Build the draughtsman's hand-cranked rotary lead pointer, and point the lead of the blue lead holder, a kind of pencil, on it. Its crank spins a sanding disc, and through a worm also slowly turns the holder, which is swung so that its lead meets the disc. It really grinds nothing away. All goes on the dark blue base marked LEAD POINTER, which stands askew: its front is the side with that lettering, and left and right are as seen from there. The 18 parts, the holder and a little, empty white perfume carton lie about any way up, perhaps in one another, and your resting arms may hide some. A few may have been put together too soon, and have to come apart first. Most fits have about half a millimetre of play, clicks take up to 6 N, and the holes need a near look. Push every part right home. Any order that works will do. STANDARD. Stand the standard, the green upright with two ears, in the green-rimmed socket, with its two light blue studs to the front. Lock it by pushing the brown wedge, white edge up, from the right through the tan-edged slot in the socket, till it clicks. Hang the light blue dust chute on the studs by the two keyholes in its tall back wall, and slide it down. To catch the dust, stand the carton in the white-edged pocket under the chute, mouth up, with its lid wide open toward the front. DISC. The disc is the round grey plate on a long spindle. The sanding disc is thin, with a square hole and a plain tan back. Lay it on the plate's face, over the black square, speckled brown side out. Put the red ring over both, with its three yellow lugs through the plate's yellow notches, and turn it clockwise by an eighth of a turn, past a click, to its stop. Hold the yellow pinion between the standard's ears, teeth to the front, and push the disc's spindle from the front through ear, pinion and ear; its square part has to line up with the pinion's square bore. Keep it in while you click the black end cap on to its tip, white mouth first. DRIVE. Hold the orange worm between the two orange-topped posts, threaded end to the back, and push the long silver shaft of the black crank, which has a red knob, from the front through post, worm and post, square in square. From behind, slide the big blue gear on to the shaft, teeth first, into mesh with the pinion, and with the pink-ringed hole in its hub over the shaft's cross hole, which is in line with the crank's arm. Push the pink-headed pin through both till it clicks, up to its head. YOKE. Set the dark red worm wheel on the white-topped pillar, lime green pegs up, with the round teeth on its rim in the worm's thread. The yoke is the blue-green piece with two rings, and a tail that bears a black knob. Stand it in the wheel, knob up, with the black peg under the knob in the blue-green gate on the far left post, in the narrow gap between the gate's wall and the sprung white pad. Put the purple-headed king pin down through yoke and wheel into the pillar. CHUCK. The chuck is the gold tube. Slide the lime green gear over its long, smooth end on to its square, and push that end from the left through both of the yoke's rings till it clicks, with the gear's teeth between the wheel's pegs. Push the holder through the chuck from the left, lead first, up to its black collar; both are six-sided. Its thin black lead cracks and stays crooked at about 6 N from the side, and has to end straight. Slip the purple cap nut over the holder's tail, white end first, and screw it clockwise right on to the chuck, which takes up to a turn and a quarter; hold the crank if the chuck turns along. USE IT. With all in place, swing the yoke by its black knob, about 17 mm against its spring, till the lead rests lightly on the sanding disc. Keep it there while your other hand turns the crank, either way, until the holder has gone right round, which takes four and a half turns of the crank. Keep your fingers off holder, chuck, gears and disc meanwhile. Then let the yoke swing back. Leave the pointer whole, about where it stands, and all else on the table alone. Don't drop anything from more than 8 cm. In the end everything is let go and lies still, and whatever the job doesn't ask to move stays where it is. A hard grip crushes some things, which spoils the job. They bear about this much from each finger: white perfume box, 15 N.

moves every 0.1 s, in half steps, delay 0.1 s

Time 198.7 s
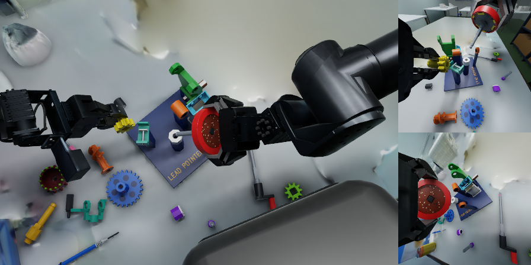C576 R501667290442579519502525403096e605594299 L456677303562573528437568463022e402605219

R516518497499516516490 L551468536514488484490
R515518499500518519490 L553468537517488482490
R516520495497516516490 L550472532515490482490
R516520497497518516490 L552476534515488482490
R515518501501520517490 L559478539515488482490
